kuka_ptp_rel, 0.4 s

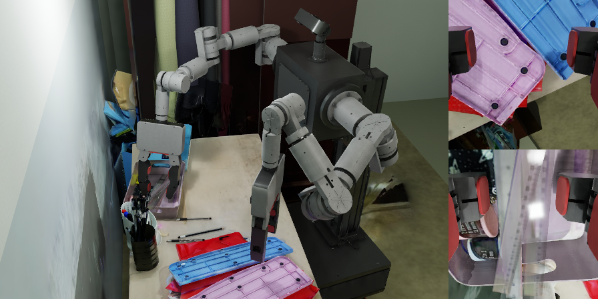R joints -1 103 13 -28 -99 -80 -19, 601 -83 36, 16 21 -96, -85 52 -3, 80. L joints -157 -60 128 -108 -79 132 -23, 383 431 172, 0 -1 -100, -69 -72 1, 106. Camera 874 1408 1261, -29 -77 -56, -94 35 0

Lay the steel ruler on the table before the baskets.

R: PTP_REL {A1 -0.26, A2 0.03, A3 -0.05, A4 -0.25, A5 -0.21, A6 0.08, A7 0.06}
R: GRIP(56.7)
